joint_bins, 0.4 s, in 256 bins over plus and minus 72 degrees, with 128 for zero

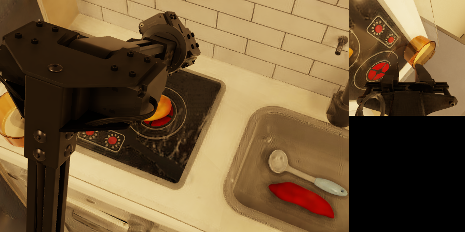R joints 3 29 17 49 73 -77, 288 126 76, -29 70 -66, -66 35 66, 25. Camera 8 -126 632, 46 21 -86, 42 -91 0

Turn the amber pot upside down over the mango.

128 137 137 154 134 153 120
